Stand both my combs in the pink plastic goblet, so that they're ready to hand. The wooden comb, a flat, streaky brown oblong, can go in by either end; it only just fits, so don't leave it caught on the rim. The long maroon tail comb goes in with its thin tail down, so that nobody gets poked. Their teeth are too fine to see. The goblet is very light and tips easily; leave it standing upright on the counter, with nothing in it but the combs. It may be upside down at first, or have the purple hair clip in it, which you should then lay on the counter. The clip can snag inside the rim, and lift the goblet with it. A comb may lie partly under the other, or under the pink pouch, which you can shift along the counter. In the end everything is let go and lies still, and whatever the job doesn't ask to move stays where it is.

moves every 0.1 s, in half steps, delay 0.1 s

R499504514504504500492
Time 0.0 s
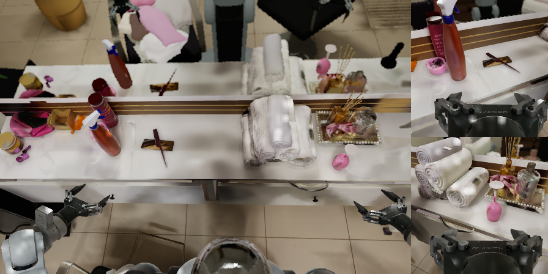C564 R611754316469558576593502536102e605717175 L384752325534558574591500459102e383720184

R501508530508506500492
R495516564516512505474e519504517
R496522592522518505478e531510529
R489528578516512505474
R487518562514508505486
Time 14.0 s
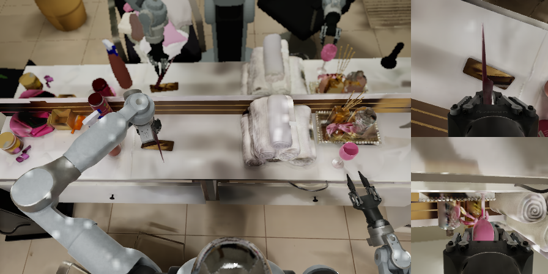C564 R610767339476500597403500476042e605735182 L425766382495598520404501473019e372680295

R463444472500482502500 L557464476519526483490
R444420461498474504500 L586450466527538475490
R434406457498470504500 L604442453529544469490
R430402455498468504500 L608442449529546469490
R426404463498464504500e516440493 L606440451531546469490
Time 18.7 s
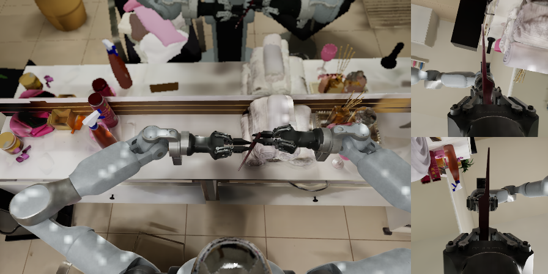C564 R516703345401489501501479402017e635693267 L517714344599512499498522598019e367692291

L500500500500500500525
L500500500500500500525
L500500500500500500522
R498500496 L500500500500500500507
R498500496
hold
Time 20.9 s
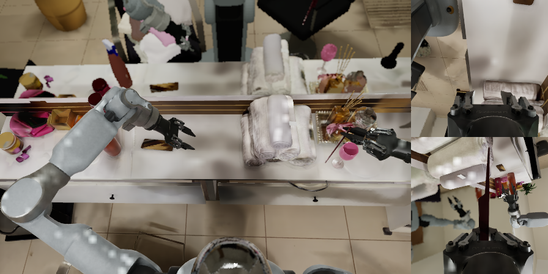C564 R583695347419522555442492419017e636711222 L463748365555583493503506600053e372678293

R613534565501528482490 L408568552510508550505
R611534565501528484490 L408570550510508550500e552448538
R568538553500520490490 L408568550510508550500e558448539
R526540541500510494490 L404570552510508552500
R499530522 L426554541506508540500
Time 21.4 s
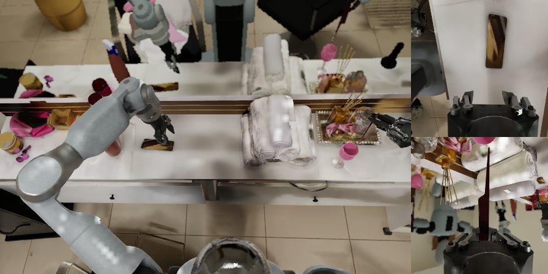C564 R604704361435530570427500432017e636710224 L439766378512599499510500599058e383668302

R498512508 L447542528505506528500
L471520515503502514500
L492508504e512488505
Le510490502
L498498504
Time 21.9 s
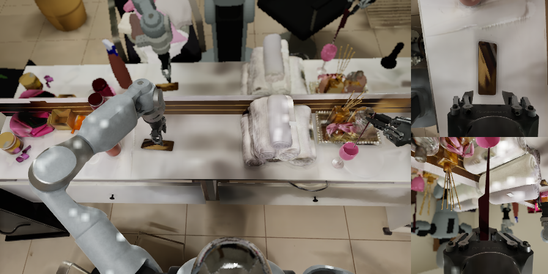C564 R604705362435531570427500432017e637709224 L433771381500600500512500599058e389666306

hold
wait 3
R498506502
R498510504
R496522508
R493530512
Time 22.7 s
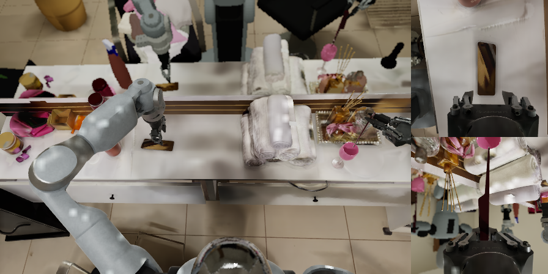C564 R604707363435531570427501432017e637709225 L433771381500600500513500599058e389665306

R492540510496500498490
R492544506492500496490
R488542509490500492490
R483540513486500489490
R479538515487498487490
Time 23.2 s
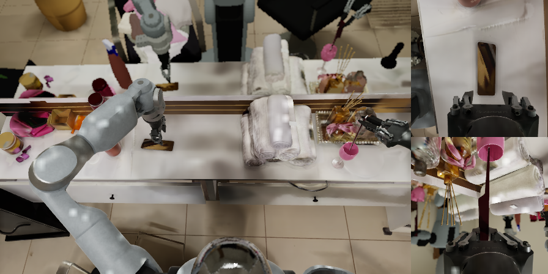C564 R602717366437539568427500432017e637707227 L433771381500600500513500599058e389665306

R481538517487498487490
R481540517487500487490
R481540515487500487490
R483532511488500489490
R488524509490500492490
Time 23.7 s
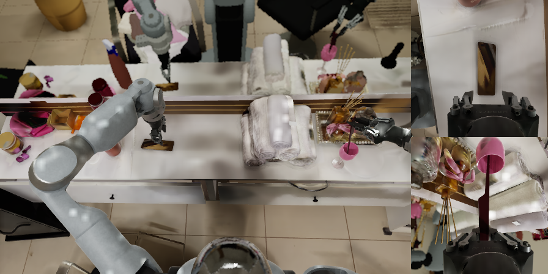C564 R598726370442552562427500432017e638704233 L433771381500600500513500599058e389665306

R494512504
R496504500
hold
hold
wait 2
R502500500500500500528
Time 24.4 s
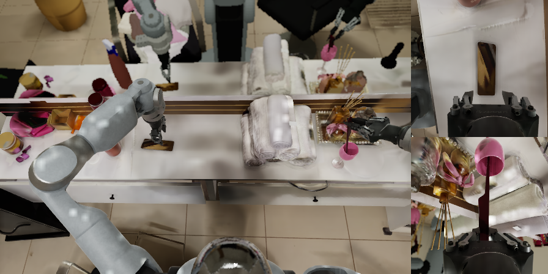C564 R597727370443555561427500432017e638703235 L433771381500600500513500599058e389665306

R502500500500500500528
R502500500500500500524
R500500500500500500508
hold
hold
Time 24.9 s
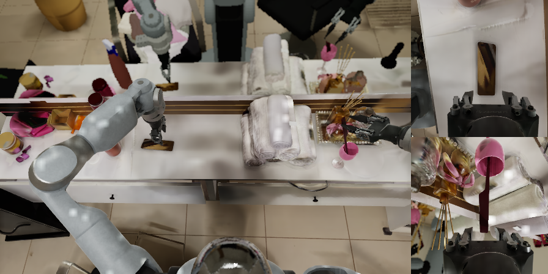C564 R597727370443555561427500432044e638703235 L433771381500600500513500599058e389665306

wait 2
R504494494
R511490488
R525476479
R533466469
R546464458
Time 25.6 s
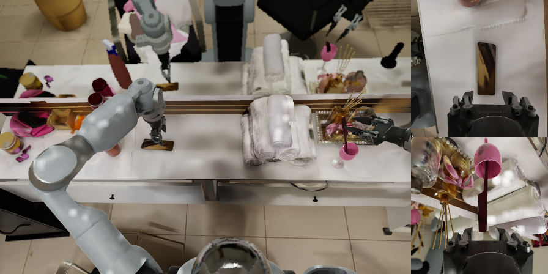C564 R601724366443556560427499432044e638704232 L433771381500600500513500599058e389665306

R552468450
R544478460
R531482473
R515490487
R508494496
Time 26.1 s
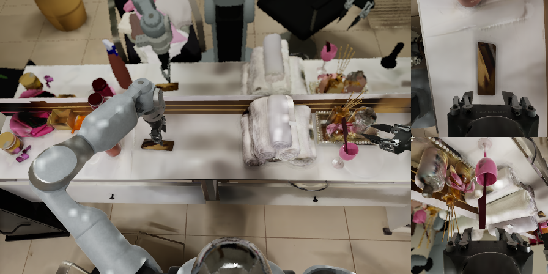C564 R609720357443555561427500432044e637708227 L433771381500600500513500599058e389665306

hold
hold
L500516500
L500532500
L500562496
L500578494
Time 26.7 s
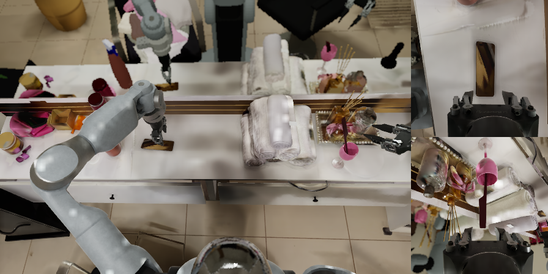C564 R609720357443555561427500432044e637708227 L433776383500600502512498599058e389667307

L500564492
L500540494e509508512
L500524498e510502508
L498522498
L500518498
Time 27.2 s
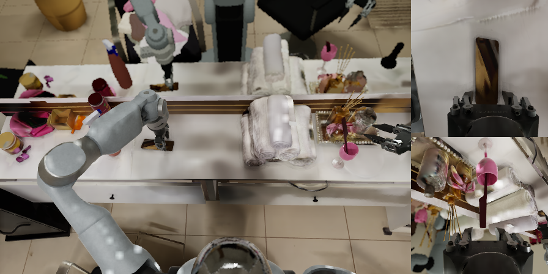C564 R609720357443555561427500432044e637708227 L433787382500600501512499599058e391670310

L500516496
L500508498498500500460
L500508498498500500460
L498508498500500500460
L498510496500500500460
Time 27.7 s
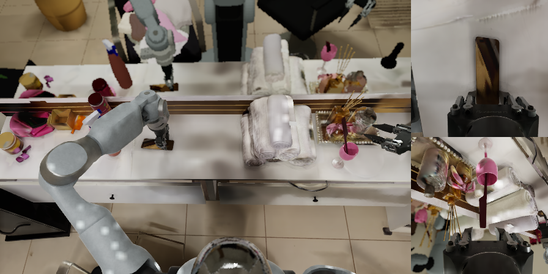C564 R609720357443555561427500432044e637708227 L433787382500600501512499599045e391671310

L498510496500500500460
L498510496500500500460
L498500496
L498490496
L498464494
L498440498
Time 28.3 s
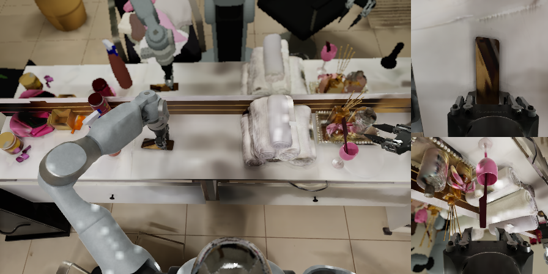C564 R609720357443555561427500432044e637708227 L433785381500600500513500599045e391669309

L498426500
L498422500
L500436500e509462484
L502454502e512468491
L496480500
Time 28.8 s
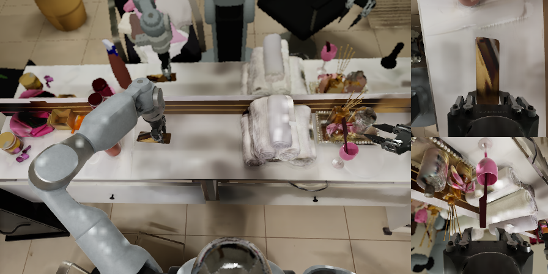C564 R609720357443555561427500432044e637708227 L433769382500600501512499599045e391662305

L496496498
L498502496
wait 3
R492498496504496500500 L512494493496492494490
R484496491508494498500 L525488487495486488490
R465492480516486495500 L553470478493470474490
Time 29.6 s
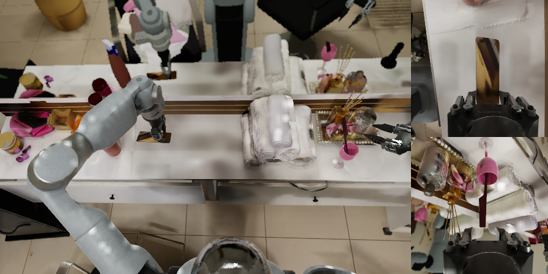C564 R609719356442554562428502431044e637709225 L435767380504600499508501600045e390661303

R447488472524478493500 L577456469490454462490
R432486463528472491500 L592446466486448455490e461504466
R426486459532470491500 L596446462484450453490e464504462
R422484457534470492506 L590448460478452457490
R422486457532470489506 L592448454470452457490
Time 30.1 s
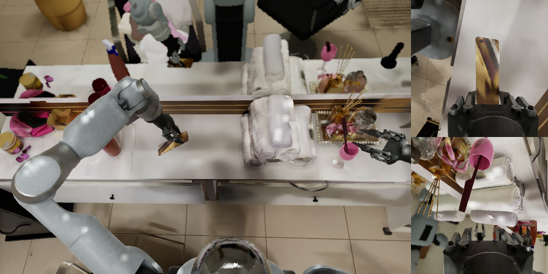C564 R593715348432542560447528420045e635713218 L458754371544590495466521592045e382663297

R420484456532468489506 L598446456464458456490e481512485
R420484456534468490500e493502480 L596450454460462456490e503482488
R422486455534468492500e493500480 L590452458456462458490
R424488455532470489500 L590452456454464458490
R424486457532470489505 L590454454454466458490e496494490
